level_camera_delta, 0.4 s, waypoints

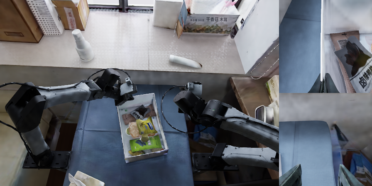R 229 673 384, 6 66 75, 100 -1 -7, 44. L -28 756 438, 72 68 15, 19 2 -98, 4. Camera 739, 1 85 53, 100 -2 0

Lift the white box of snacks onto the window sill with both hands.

R500500500500500500499 L387496522501461499496
